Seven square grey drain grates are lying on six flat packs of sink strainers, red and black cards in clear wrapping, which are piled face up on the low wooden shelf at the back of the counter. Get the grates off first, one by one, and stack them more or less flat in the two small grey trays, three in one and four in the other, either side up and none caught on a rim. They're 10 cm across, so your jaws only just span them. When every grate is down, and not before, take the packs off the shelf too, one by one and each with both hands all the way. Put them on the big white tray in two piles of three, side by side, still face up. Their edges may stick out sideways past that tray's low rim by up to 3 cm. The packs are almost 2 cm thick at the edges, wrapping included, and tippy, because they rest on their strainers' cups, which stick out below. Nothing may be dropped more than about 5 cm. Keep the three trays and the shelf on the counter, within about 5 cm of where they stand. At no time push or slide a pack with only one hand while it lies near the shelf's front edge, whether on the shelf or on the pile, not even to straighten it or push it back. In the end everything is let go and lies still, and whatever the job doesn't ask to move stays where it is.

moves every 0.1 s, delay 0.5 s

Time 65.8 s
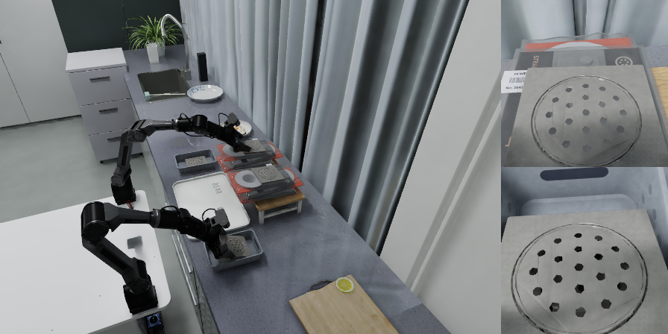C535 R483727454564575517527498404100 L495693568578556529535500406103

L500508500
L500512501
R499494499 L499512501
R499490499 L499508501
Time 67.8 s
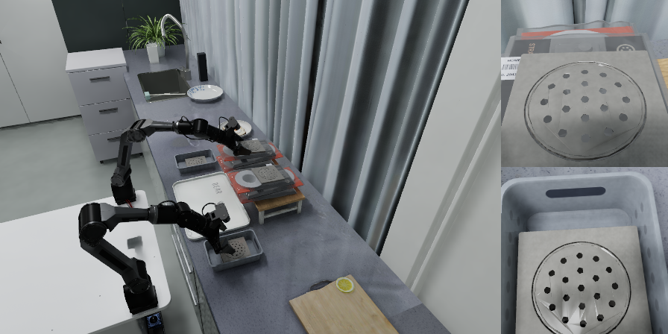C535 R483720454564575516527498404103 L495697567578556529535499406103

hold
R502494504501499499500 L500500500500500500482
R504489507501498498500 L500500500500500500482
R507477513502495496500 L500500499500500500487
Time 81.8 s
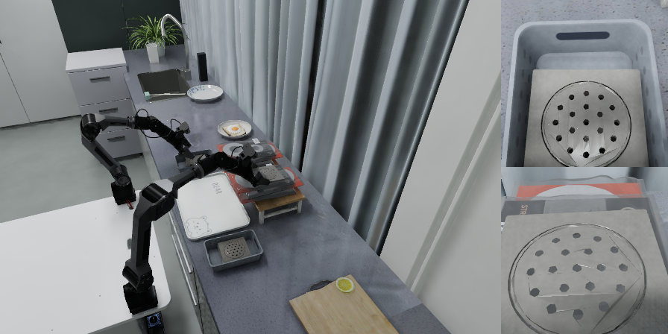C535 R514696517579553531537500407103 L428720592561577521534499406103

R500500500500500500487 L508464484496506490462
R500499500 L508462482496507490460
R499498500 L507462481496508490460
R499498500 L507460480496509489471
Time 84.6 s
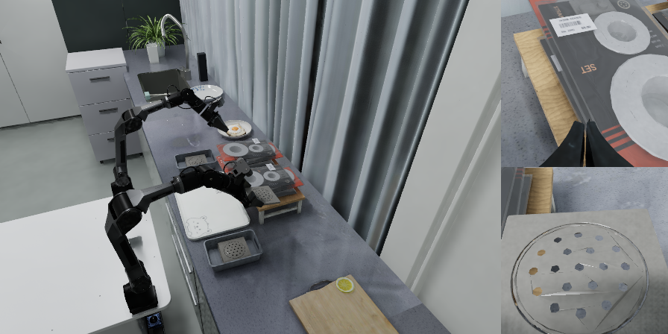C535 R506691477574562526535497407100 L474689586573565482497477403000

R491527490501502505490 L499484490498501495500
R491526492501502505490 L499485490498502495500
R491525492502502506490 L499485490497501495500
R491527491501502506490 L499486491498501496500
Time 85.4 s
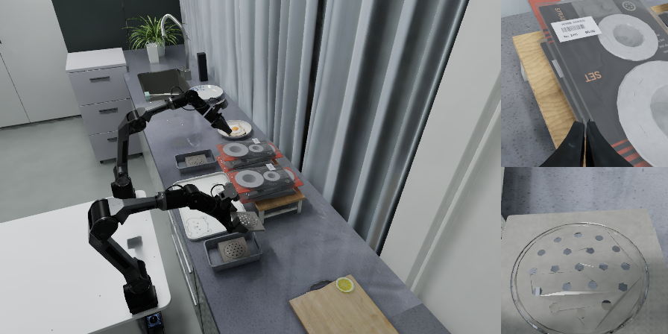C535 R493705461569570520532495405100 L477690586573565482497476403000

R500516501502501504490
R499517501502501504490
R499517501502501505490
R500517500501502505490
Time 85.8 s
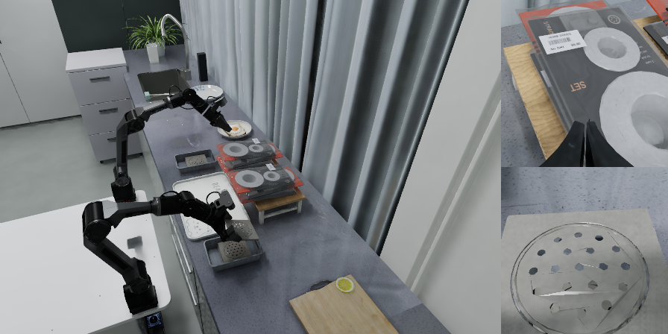C535 R489710457567572518530495405100 L477686584575563480496474403000

R500517500501501505490
R500517501502501505490
R502514502501501504490
R503512504502501504490
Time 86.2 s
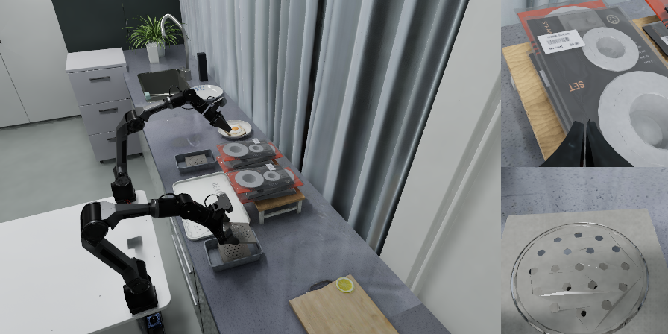C535 R487712456566573517529496405100 L477686584575562480495474404000

R504511505502501504490
R504511505502501504490
R504512505502501504490
R504511504501501503490
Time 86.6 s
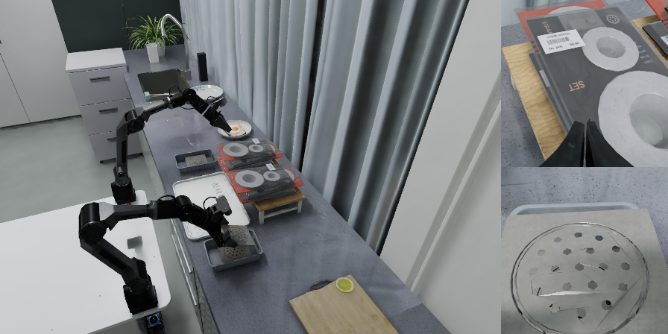C535 R485714454565574516529496404100 L477686584575562480495474404000

R503509503501501503490
R502505502
R500503501
hold
hold
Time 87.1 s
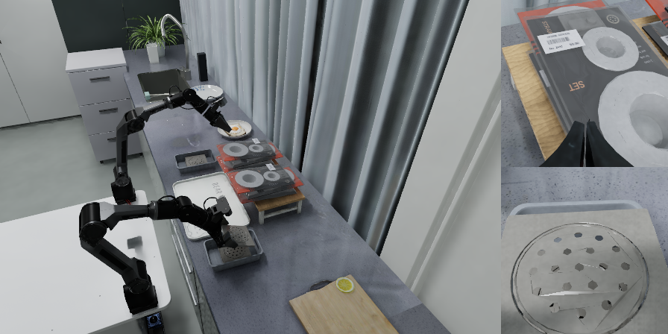C535 R486715455565574517529497404100 L477687584575562480495474404000

hold
R499502500500500499490
R499504499
R496510499501499496490
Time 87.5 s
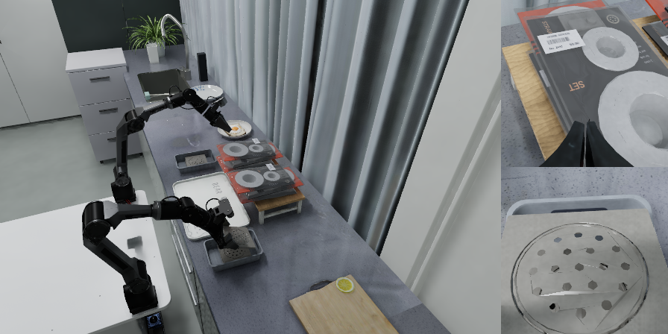C535 R486717455563576517528498404100 L477687584575562480495474404000

R494514498501499494490
R495510498501499495490
R496506498501500494490
R497504499500499494490
R497505499500499494490
R497505499500499495490
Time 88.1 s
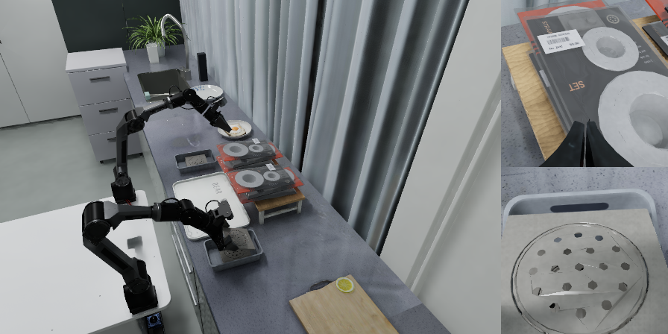C535 R486719455564575517527499404100 L477687584575562480495474404000

R498502500500499496490
R498501501500498496490
R497502501500498496490
R496503501500498495490
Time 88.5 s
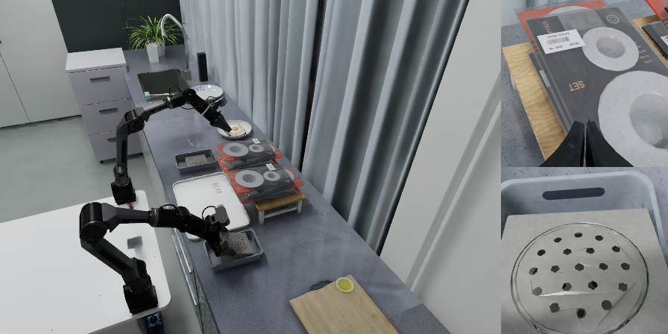C535 R484724454567572517526499404100 L477687584575562480495474404000

R497502501500498496490
R499500501500498497490
R499498501500498497490
R499498502
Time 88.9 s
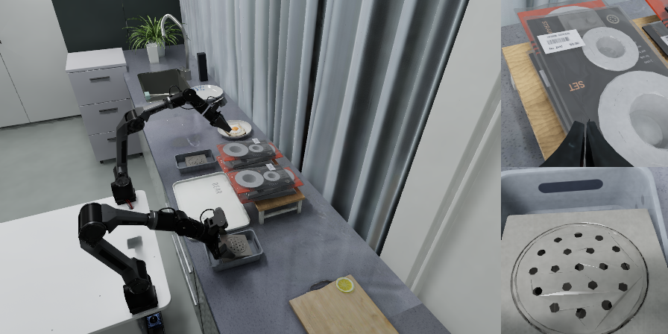C535 R484726453569570518526499403100 L477687584575562480495474404000

R499498501
R499498501
R499498501
hold
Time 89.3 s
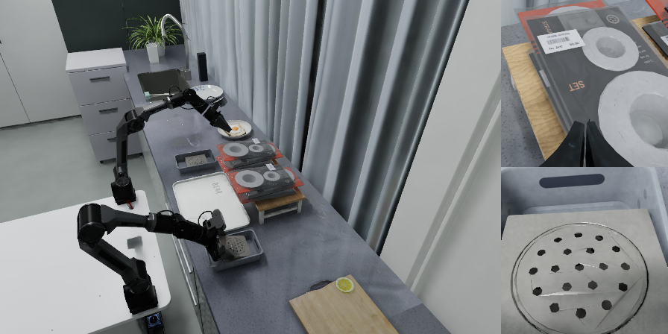C535 R483727453571568519526499404100 L477687584575562480495474404000

hold
hold
hold
hold
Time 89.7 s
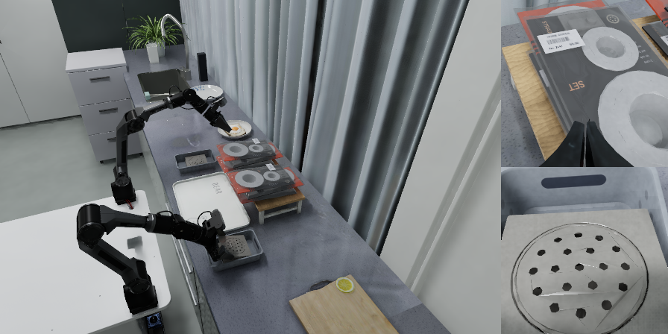C535 R483727453571567519527499404100 L477687584575562480495474404000

R500500500500500500514
R500500500500500500505
hold
hold
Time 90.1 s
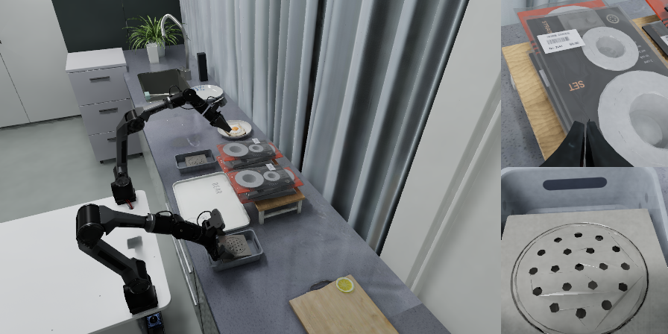C535 R483727453572567519528498404100 L477687584575563480495474404000

hold
hold
hold
hold
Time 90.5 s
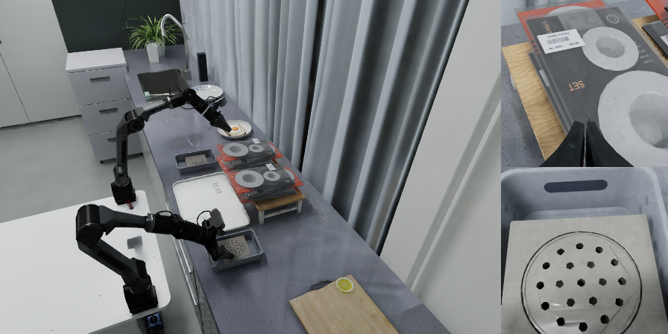C535 R483726454572566520528498404103 L477687584575563480495474404000

R500494500
R501486500
R500473510500498500500
R499462520501496500500
R496458535502493499462
R494458545503492498462
R490458550504492498460
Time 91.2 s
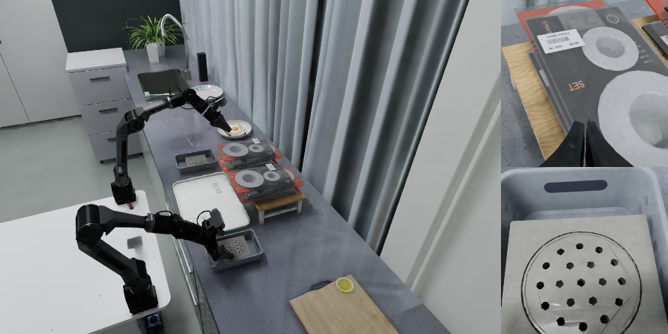C535 R483726454572566519528498404103 L477687584575563480495474404000

R488458550504493497468
R485459549504494497460
R483459547505494497469
R487460546505495497470
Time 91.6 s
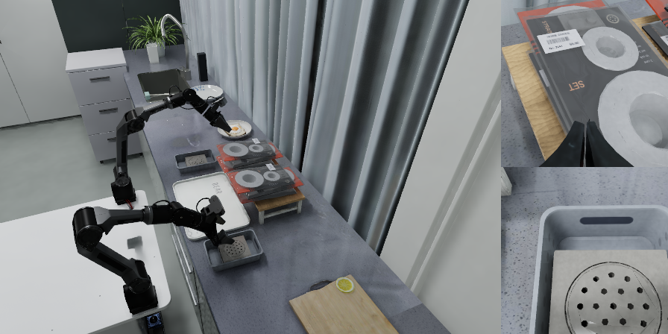C535 R482714462572565525534499406081 L477687584575563480495474404000

R491460547504496498482
R499468543502497499500
R505474539
R508479536499499499500
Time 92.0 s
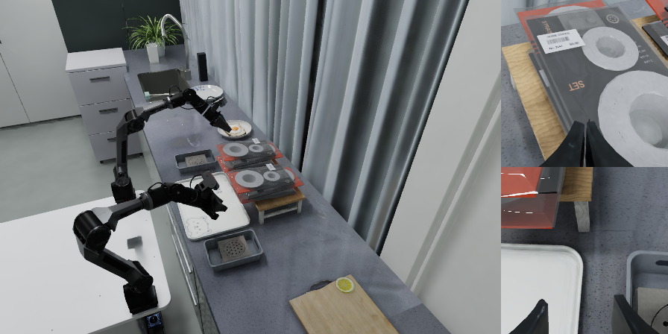C535 R477699480571560536543504410024 L477687584575563480495474404000

R507486523
R506486523500499499500
R505485527500498499500
R505482535501497499500
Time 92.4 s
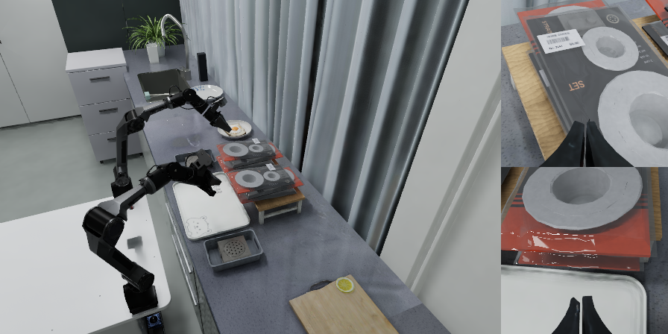C535 R473687497569557544549509413000 L477687584575563480495474404000

R503485524
R501487525500497499500
R500485529500497499500
R499483535501496499500
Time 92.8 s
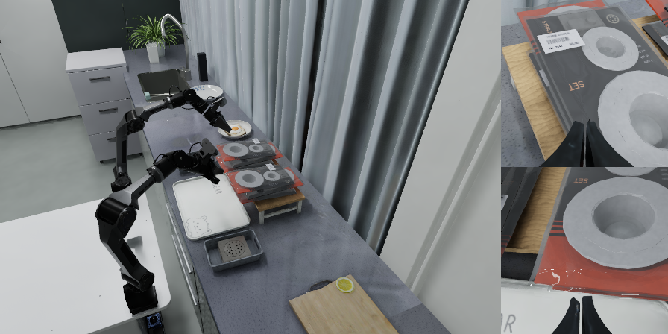C535 R475684508568557546550509414000 L477687584575563480495474404000

R498485523501497499500
R500487523501497499500
R502486527501497499500
R502485528502497499500
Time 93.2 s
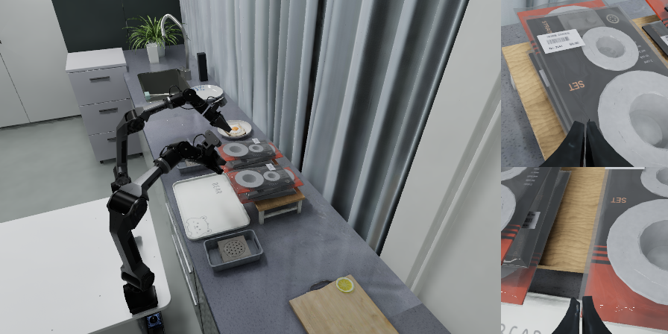C535 R476682518566558548552511415000 L477687584575563480495474404000

R510489525501498499500
R517490520
R520488513502499497500
R521487504502500497500
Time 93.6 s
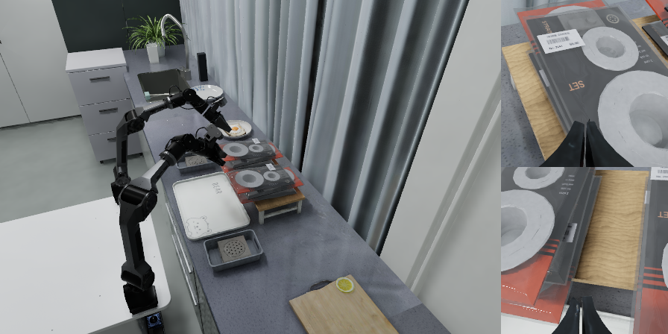C535 R476682531563559551555512418000 L477687584575563480495474404000

R520484499502500497500
R517480496503500497500
R514478494503500497500
R511477493503500496500
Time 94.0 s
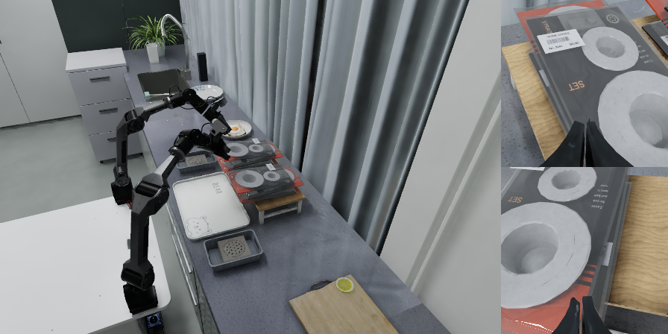C535 R479685544560561552558512419000 L477687584575563480495474404000

R509476492503500496500
R507475491504500496500
R506474491504500496500
R507473491504501496500
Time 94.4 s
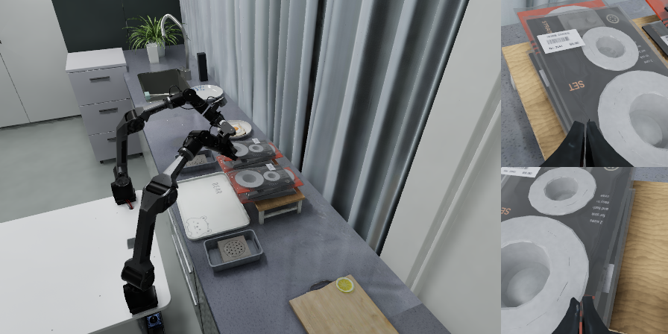C535 R486689547559562552558512419000 L477687584575563480495474404000

R507472492504500496500
R505472491504500496500
R502472489504500497500
R501471489504501497500
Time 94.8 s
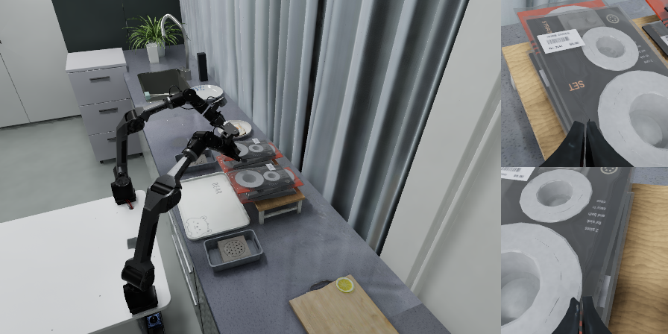C535 R489691549559562551558511419000 L477687584575563480495474404000

R500469489504501496500
R500469488504501496500
R499470488504500496500
R500471489504500496500
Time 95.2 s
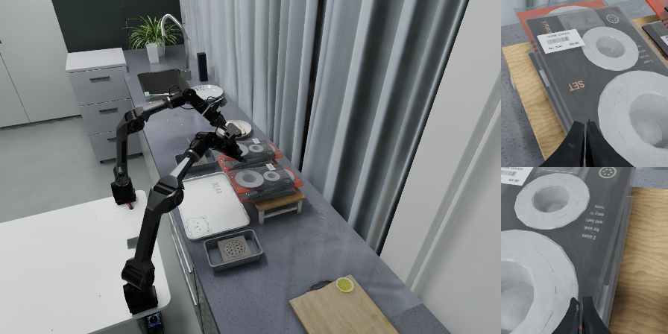C535 R491692549559562552558511420000 L477687584575563480495474404000

R500478491503500497500
R500490496
R500498500
hold
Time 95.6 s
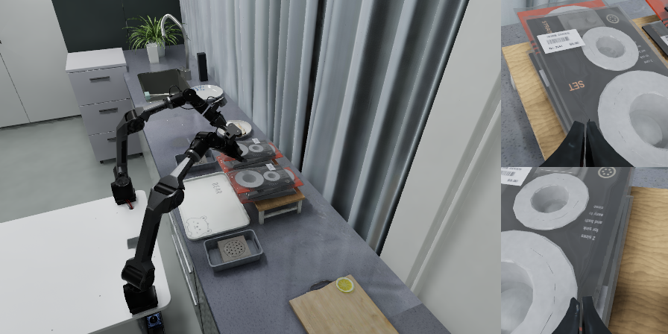C535 R491691549559562552558512419000 L477687584575563480495474404000

hold
hold
R502505501 L502504500
R505509502 L504508501
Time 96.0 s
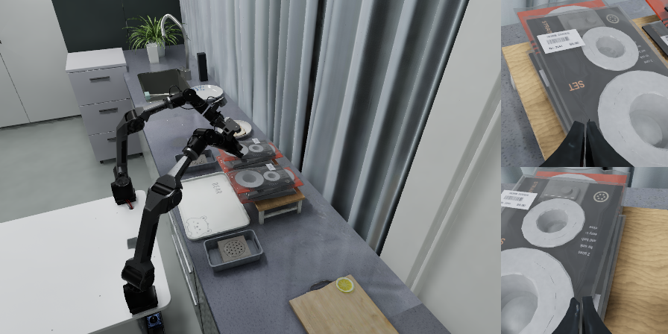C535 R491684547561558554558513420000 L477687584575563480495474404000

R510518504 L509516502501499500500
R514524505500501500500 L513520504
R514524505 L515520504501497499500
R512523505 L513520502
R510521505 L511516501
R509519504 L510513500
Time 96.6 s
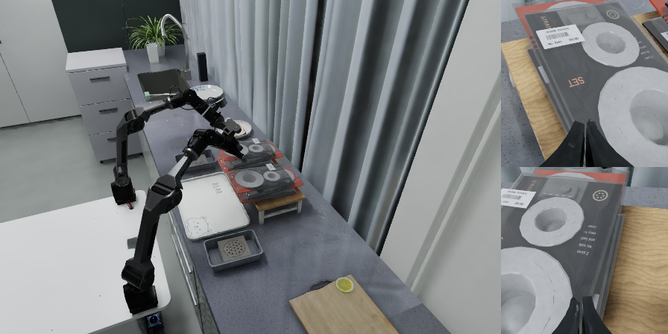C535 R491685547561558553558512420000 L477688584575563479495474404000

R507516504 L509510500
R505512503 L507507500
R504511502 L505507499
R503512502 L504508498
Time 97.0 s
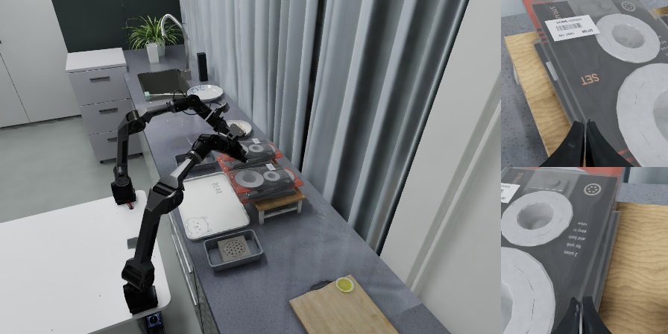C535 R495690547561558553558512420000 L480694585575564481497474403000

R502512502 L504508498
R501511501 L503506498
R500509501 L503505498
R500505501 L503503498
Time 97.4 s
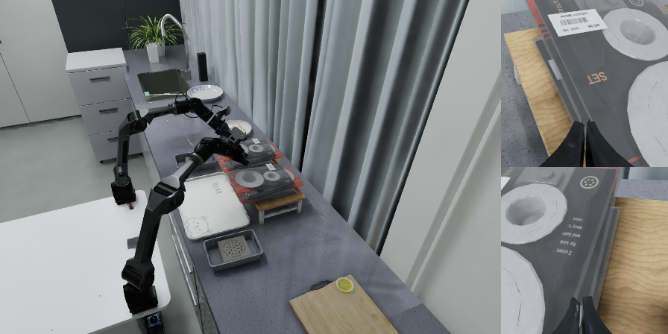C535 R496695548561559553558512420000 L481698585575563481498474403000

L503500498
R500497501 L502498498
R499497501 L502498499
R499497501 L502498499
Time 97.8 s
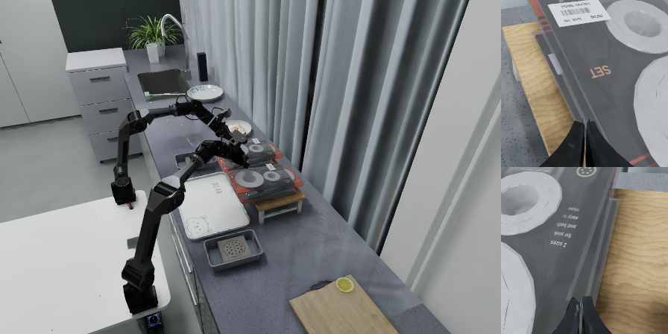C535 R497699549561559552558512419000 L482701585575564481498474403000

R499498500 L502498499
L502498499
L501499499
hold
hold
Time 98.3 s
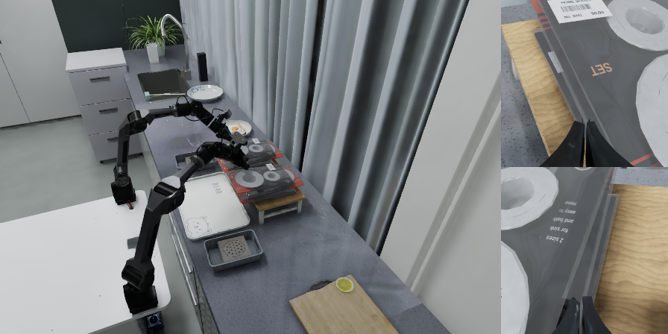C535 R497700549561559552558512419000 L482702585575563481498474403000

hold
hold
R498500502 L500500498
R497500503 L500500497
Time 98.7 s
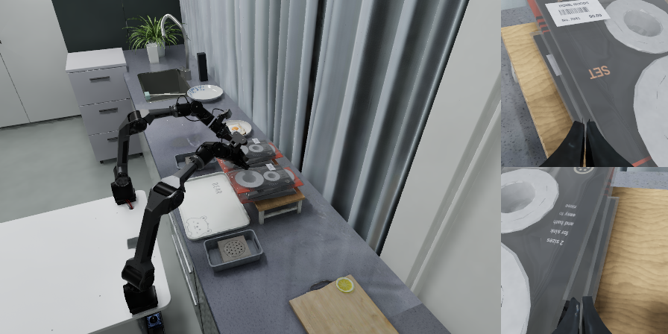C535 R497700549562559553557512419000 L482701585575563481498475403000

R492500506500498500500 L501500492499502500500
R489499509501497500500 L501500488
R487499511501496500500 L501500484499504500500
R486498513502496500500 L501500482499504501500
R487499511501496500500 L500499484499504501500
R487499511501496500500 L500499484498504501500
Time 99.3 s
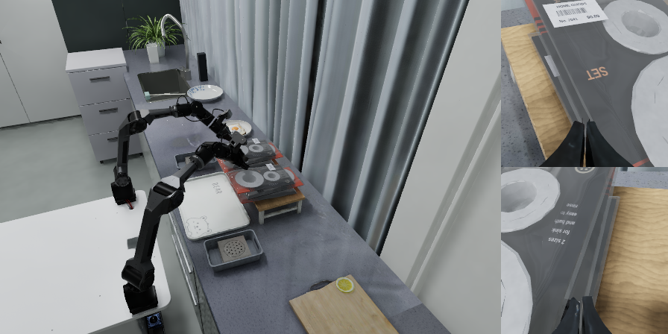C535 R496700549562559553558512419000 L483701584576563481497475403000

R487498511501496500500 L500499484499504501500
R487499511501496500500 L500499484499504501500
R487499511501496500500 L500500484499504501500
R487498511501496500500 L500499484499504501500
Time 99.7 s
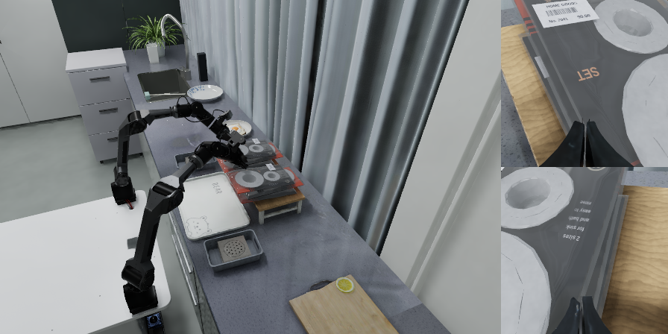C535 R495699550561558554558512420000 L483702582575563480496475403000

R487498511501496500500 L500499484499504501500
R488499510501497500500 L500499485498504501500
R489498510502497500500 L500499486498503500500
R490497510502497500500 L499499486498503500500
R490494508502497499500 L498495487499503500500
R489490506502498498500 L496491488499503499500
R487485505503498497500 L493485488499502497500
R487480503503498496500 L491481488500502496500
R488482503503498497500 L491482489500502497500
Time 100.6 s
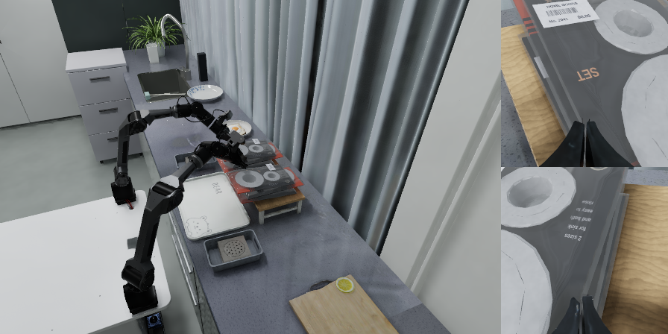C535 R495699550561559553559512420000 L483701582575563481496475403000

R490485503503499498500 L493485490500502497500
R493492504503499499500 L496492491
R494497505 L497497492
R496500506 L498500492
R496501507 L499501492
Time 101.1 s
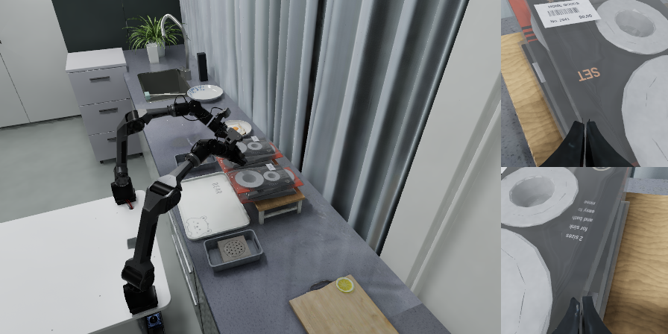C535 R493695549562556554560510420000 L482697581577561481495476403000

R497501507 L499500492
R497501506 L499500492
R497500506 L499500493
R497501506 L499500493
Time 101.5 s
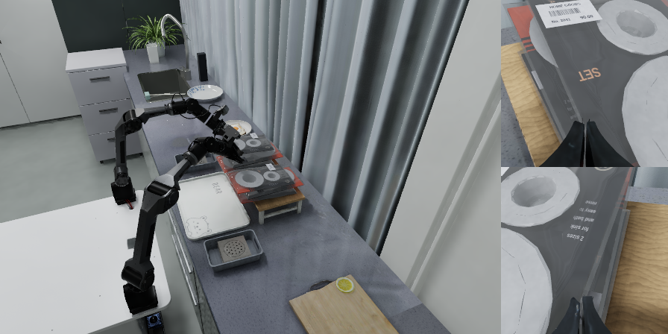C535 R491692549563555555560510421000 L481694581578559482495477403000

R497500506 L499499493
R497500506 L499500493
R497500506 L499499493
R497500506 L499499493
R497500506 L499499493
R493501504 L494501491
R488502502 L489502489
R477503496501498499500 L477504485499500501500
R469504492502498499500 L468505481
R474503494502498499500 L473504483
R473503493502498499500 L472506484499499500500
